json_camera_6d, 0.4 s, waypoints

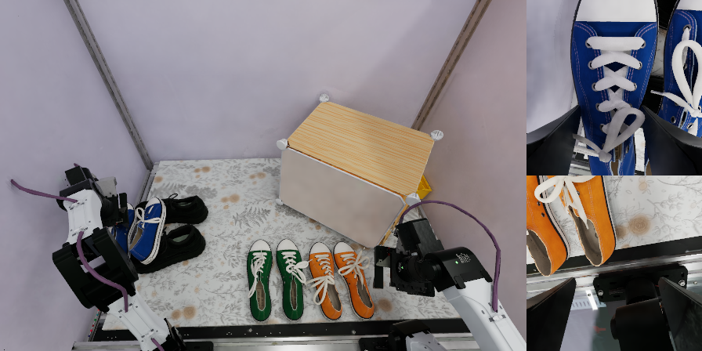R 344 293 705, 2 38 93, 99 15 -8, 86. L -480 164 862, -16 33 93, 96 -18 23, 61. Camera 894, 0 -66 -75
{"right": {"position": [0.344, 0.293, 0.705], "rotation": [0.166, -0.914, 0.370, 0.986, 0.145, -0.084], "gripper": 0.086}, "left": {"position": [-0.480, 0.164, 0.862], "rotation": [-0.245, -0.925, 0.291, 0.957, -0.182, 0.226], "gripper": 0.061}}

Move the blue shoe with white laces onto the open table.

{"right": {"position": [0.344, 0.293, 0.705], "rotation": [0.165, -0.914, 0.371, 0.986, 0.145, -0.083], "gripper": 0.087}, "left": {"position": [-0.469, 0.116, 0.815], "rotation": [-0.243, -0.928, 0.281, 0.957, -0.183, 0.224], "gripper": 0.021}}
